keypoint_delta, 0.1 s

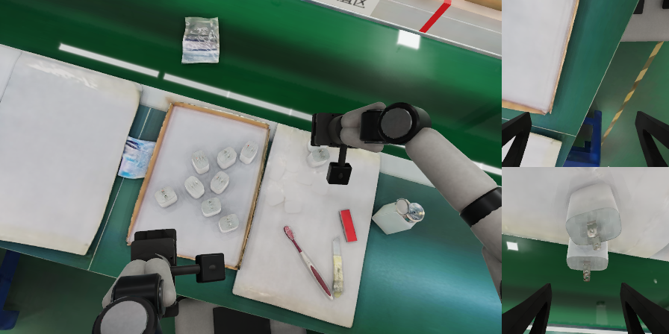R 251 700 289, 2 95 31, -100 1 3, 59. L -90 647 -12, 0 100 0, 9 0 -100, 89. Camera 796, 10 96 28, 99 -11 0

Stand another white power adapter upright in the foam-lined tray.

R495511508505503488496503488
